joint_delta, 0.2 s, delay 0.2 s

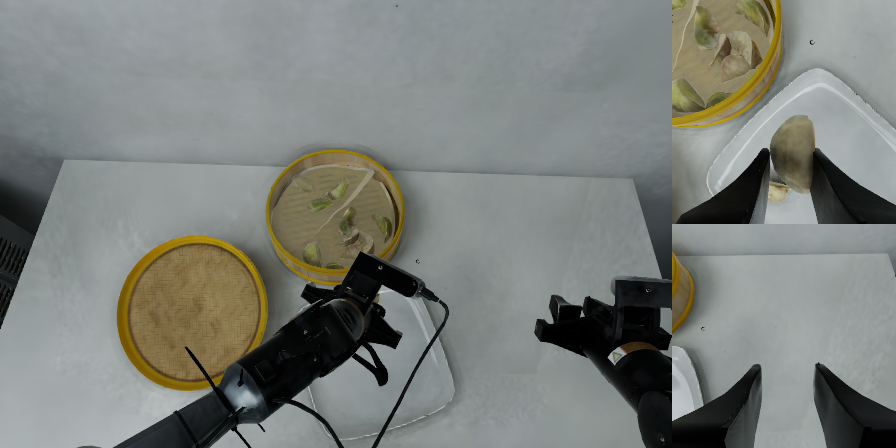R joints -4 62 -44 0 33 0, 304 -310 212, 68 -5 -74, -6 -100 1, 37. L joints -49 106 -81 10 43 -27, 317 -32 135, 38 -22 -90, -48 -88 2, 26. Camera 149 0 777, 43 1 -90, 2 -100 -1

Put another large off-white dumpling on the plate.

R500500500500500500501 L417488548535505417495
